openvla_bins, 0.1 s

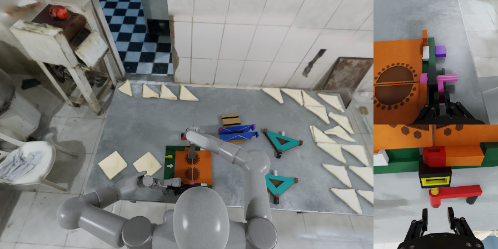R 38 67 1311, -1 3 100, -100 -3 -1, 34. L -10 377 1161, 83 28 48, -2 87 -49, 9. Camera 1227, 0 -49 -87

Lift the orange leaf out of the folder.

128 129 126 122 127 138 125 128 128 128 128 128 128 0
